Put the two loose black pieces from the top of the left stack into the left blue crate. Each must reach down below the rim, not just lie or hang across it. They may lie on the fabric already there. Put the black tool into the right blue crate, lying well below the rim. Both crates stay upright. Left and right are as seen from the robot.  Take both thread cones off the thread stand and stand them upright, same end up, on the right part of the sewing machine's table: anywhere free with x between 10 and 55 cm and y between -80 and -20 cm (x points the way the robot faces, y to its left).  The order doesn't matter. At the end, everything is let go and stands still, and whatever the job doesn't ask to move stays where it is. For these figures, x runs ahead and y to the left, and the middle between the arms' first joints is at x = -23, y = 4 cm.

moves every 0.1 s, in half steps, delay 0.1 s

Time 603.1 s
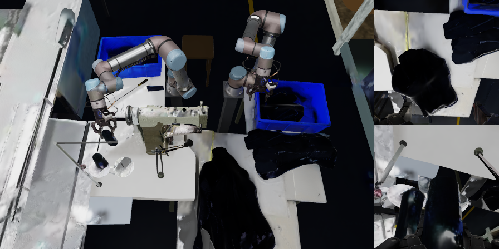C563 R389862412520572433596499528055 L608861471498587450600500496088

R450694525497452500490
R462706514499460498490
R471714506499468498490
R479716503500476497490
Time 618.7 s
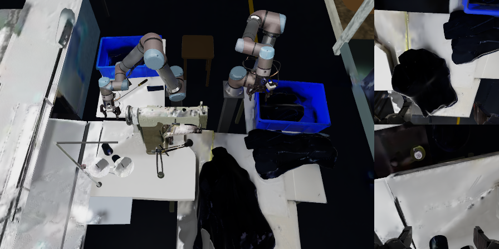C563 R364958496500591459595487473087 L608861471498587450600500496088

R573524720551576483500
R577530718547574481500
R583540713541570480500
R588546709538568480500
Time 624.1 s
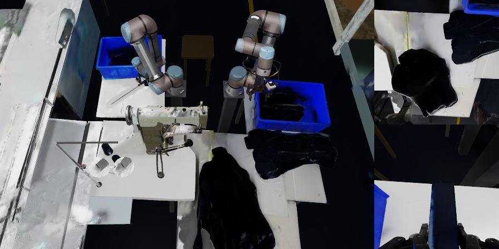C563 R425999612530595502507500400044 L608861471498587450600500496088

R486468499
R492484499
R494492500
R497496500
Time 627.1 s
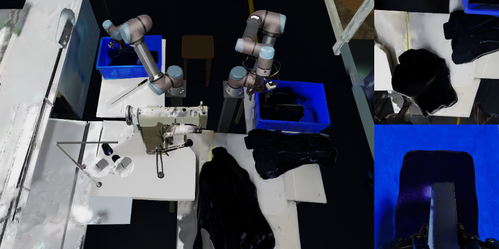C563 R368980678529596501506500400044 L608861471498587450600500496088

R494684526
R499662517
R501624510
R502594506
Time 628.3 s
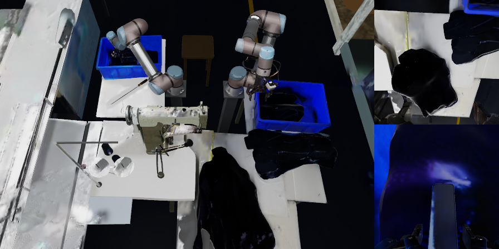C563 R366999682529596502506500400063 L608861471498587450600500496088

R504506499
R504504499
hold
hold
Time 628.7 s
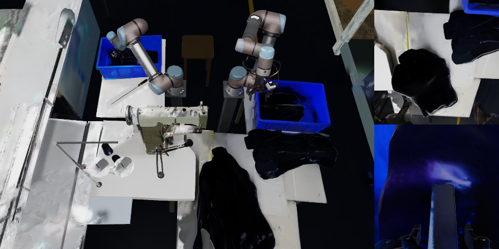C563 R366999682529596501506500400065 L608861471498587450600500496088

hold
R498470501 L506524489503500500500
R498442501 L513550478507500499500
R498390501500500500508 L524596458513500500494
R497344503500500500508 L534632442520500499494
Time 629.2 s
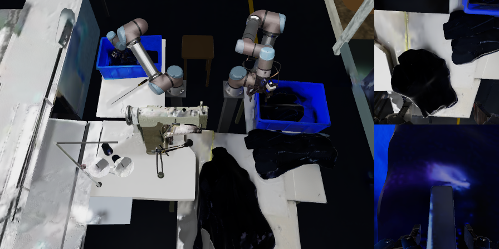C563 R367999682529596501506499400065 L608863470498587451600500496088

R498310501500500500514 L544662428523500499489
R498288501500500500514 L548682421526500499489
R498278501500500500514 L552694416528500499490
R498274501500500500511 L553700415528500499491
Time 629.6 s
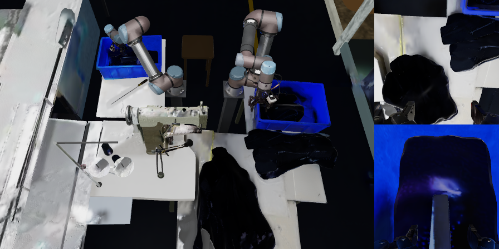C563 R366991682530595501506499400075 L613881462499591459600500496079

R498298501501500502511 L555702413528500499491
R498322501501500502508 L555704413528500499492
R497372500501500502505 L555704413528500499491
R497416500 L555704413528500499492
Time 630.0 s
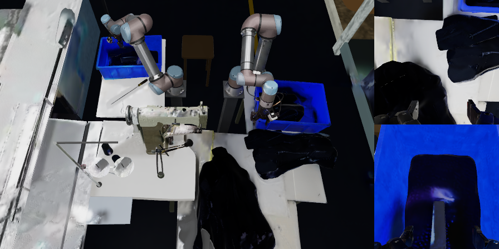C563 R366967682530595501506499400085 L619905451499595470600500496070

R497450500 L554704416530500498491
R497472500 L553704415528500499491
R498482501 L551704419528500499491
R498488501 L548706421526500499492
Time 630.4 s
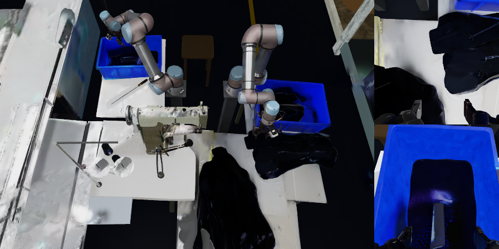C563 R366960682530596501506499400087 L626929440500598482600500496062

R498494501 L545710427524500500491
L542714432521500500492
L537718442518500500495
R500504500 L531720450516500500495
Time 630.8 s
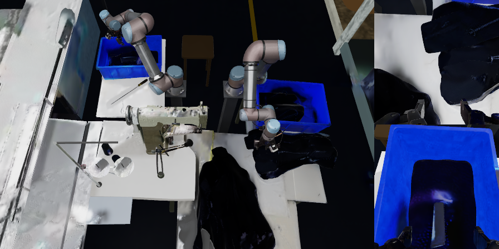C563 R366958682529596501506499400087 L631954431500600493600500496054

R500504500 L524712464513500500500
R500504500 L518702474510500499500
R500504500 L513666484
R500504500 L508634491
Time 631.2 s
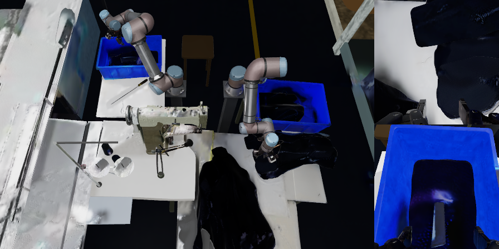C563 R366958682529596501506500400087 L634979426500600498600500496051

R502504499 L505588496
R502504499 L503554497
R502504499 L502528499
L502514499
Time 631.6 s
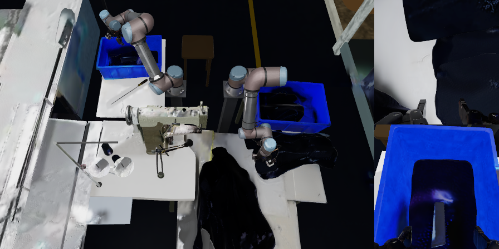C563 R366959682529596501506499400087 L635992425500600500600500496050

L502506499
hold
hold
hold
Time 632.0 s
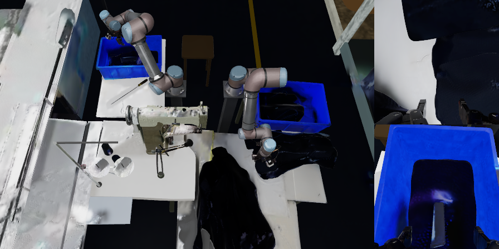C563 R366959682529596501506499400087 L635993425500600500600500496050

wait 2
L498520507500504500500
L496540514500508500500
L495558515500510500500
L494568518500508500500
L493562514500506500500
L495554510
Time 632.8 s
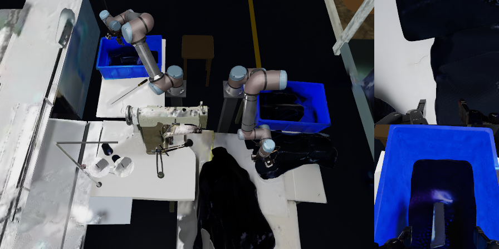C563 R366959682529596501506499400087 L635999426500600499600500493050

L497542508
L497532505
L498522504500502500460
L498514504500500500460
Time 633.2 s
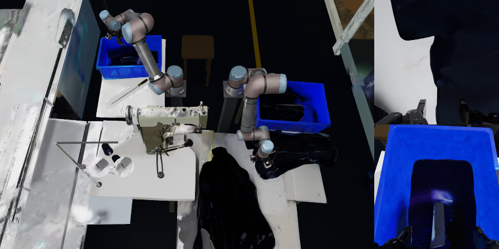C563 R366959682529596501506499400087 L634999427500600499600500492050

L498508504500500500460
L498504504
L498504501500500500466
L498502501500500500481
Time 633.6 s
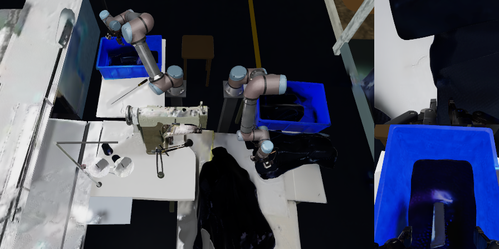C563 R366959682529596501506499400087 L634999427500600499600500491015

L498502501500500500490
L498502501500500500490
L508466501500500500491
L518432500
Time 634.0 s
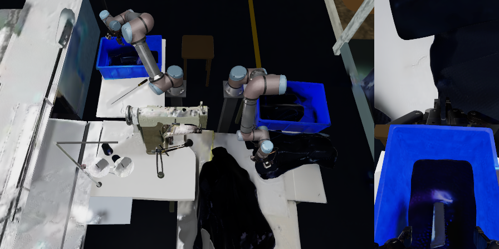C563 R366959682529596501506499400087 L634999427500600499600500492009

L533388498
L544354496
L543356495
L542366493
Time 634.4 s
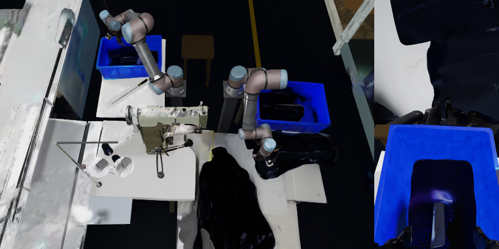C563 R366959682529596501506499400087 L637995428500600500600500492009

L530402495
L520434496
L512462495
L507478496
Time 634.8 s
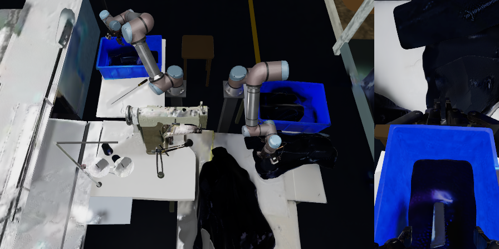C563 R366959682529596501506499400087 L641983427500600500600500492009

L505486496
L503490497
L502496496
L500498497
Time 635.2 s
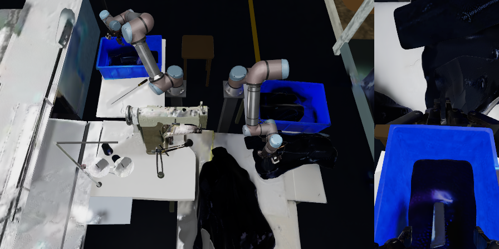C563 R366959682529596501506499400087 L642981427500600499600500491009

hold
hold
hold
L498504501
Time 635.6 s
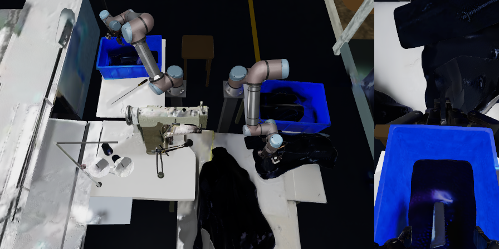C563 R366959682529596501506499400087 L642980426500600499600500491009

L498504501
hold
L498504501
L500504503
L512478511
L523452520
L544408533
L561368543500502500492
